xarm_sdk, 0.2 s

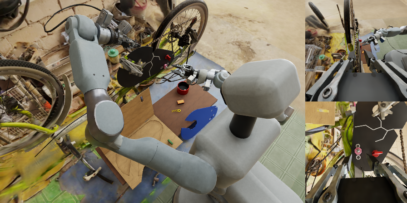R 510 -216 545, 88 48 0, 0 0 100, 45. L 569 -7 814, -2 -76 -65, -100 2 0, 26. Camera -18 423 1436, 41 -36 -84, -67 -74 0
right.set_servo_cartesian([509.7, -215.7, 545.4, 90.0, -0.2, 118.5])
right.set_gripper_position(381)
left.set_servo_cartesian([568.8, -7.2, 813.6, 179.7, -49.7, -91.2])
left.set_gripper_position(222)

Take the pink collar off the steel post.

right.set_servo_cartesian([521.2, -208.8, 544.1, 90.0, -0.2, 118.4])
right.set_gripper_position(388)
left.set_servo_cartesian([568.6, -7.3, 813.5, 179.7, -49.8, -91.2])
left.set_gripper_position(218)
